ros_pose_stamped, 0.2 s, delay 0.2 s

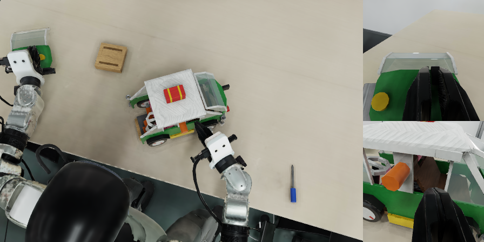R 300 -73 101, 59 80 -11, 81 -59 4, 0. L 349 418 81, 85 50 -16, 50 -86 -1, 8. Camera 55 -128 928, 28 11 -95, 36 -93 0
right_pose: {position: {x: 0.3000, y: -0.0731, z: 0.1014}, orientation: {x: -0.659, y: -0.348, z: -0.601, w: 0.288}}
right_gripper: {position: 0.0000}
left_pose: {position: {x: 0.3493, y: 0.4177, z: 0.0811}, orientation: {x: -0.737, y: -0.197, z: -0.624, w: 0.171}}
left_gripper: {position: 0.0080}

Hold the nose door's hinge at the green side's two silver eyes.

right_pose: {position: {x: 0.3084, y: -0.0627, z: 0.0983}, orientation: {x: -0.662, y: -0.349, z: -0.600, w: 0.283}}
left_pose: {position: {x: 0.3494, y: 0.4177, z: 0.0812}, orientation: {x: -0.737, y: -0.197, z: -0.624, w: 0.171}}
left_gripper: {position: 0.0000}
